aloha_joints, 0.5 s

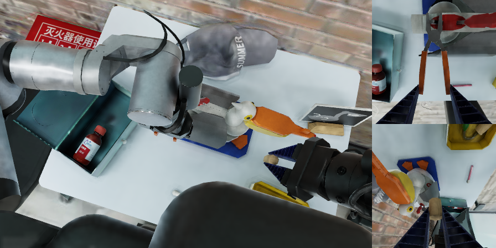R joints -17 -59 10 -139 -78 78 62, 275 -110 210, 16 50 -85, -98 16 -9, 22. L joints -68 57 -62 -122 78 89 10, 279 129 154, 0 -1 -100, -1 -100 1, 55. Camera 128 35 872, 25 8 -97, 29 -96 0
[-1.186, 0.999, -1.085, -2.133, 1.365, 1.561, 0.180, 0.53, -0.297, -1.023, 0.168, -2.422, -1.354, 1.358, 1.087, 0.22]

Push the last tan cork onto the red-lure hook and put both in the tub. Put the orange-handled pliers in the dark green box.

[-1.191, 0.994, -1.089, -2.132, 1.366, 1.564, 0.177, 0.00, -0.297, -1.023, 0.168, -2.422, -1.354, 1.358, 1.087, 0.00]
